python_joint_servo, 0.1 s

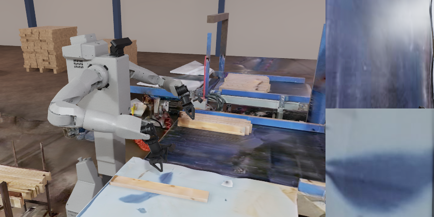R joints -58 -78 74 103 -111 -48 -30, 573 -430 76, 38 7 -92, 7 -100 -5, 89. L joints 52 48 -59 -112 134 19 -52, 606 46 176, 51 -51 -70, -2 -82 58, 54. Torso joints -217. Head -10 43. Camera 1023 -1671 877, -32 88 -34, 94 34 0
right.servo_j([-1.008, -1.367, 1.288, 1.800, -1.939, -0.840, -0.523])
right.gripper.move(0.089)
left.servo_j([0.900, 0.837, -1.031, -1.960, 2.331, 0.332, -0.907])
left.gripper.move(0.054)
torso.move(-0.217)
head.move(-0.178, 0.759)

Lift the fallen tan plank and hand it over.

right.servo_j([-1.010, -1.397, 1.287, 1.768, -1.880, -0.868, -0.458])
right.gripper.move(0.090)
left.servo_j([0.918, 0.773, -1.048, -1.958, 2.308, 0.284, -0.968])
